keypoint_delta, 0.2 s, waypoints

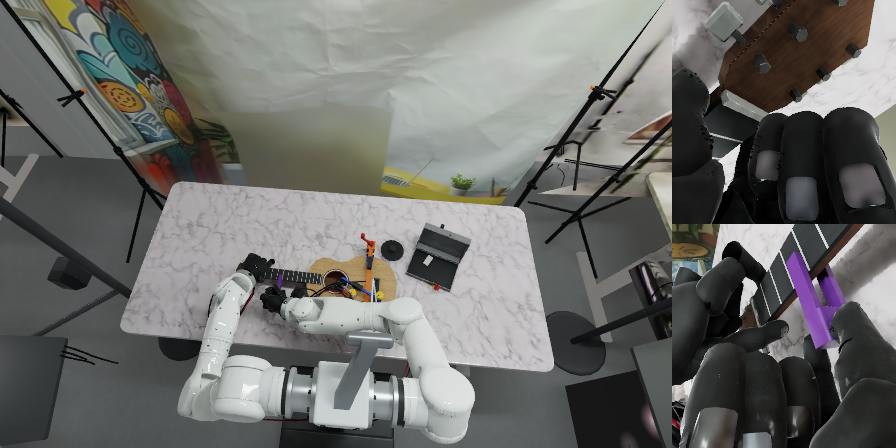R -216 1341 473, 6 87 50, 99 0 -12, 16, tips 23 -140 205, 32 -149 188, 12 -122 113, 25 -126 115, 25 -115 98. L -285 1351 557, 10 99 -2, 13 0 99, 40, tips -20 141 194, -9 184 198, -9 130 109, -4 126 98, 9 126 85. Camera 1416, 0 87 50, 100 0 0

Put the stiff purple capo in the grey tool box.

R497500482515501499483501503t500500500 L500501500495499460505499539t500501500i500500500r500500500
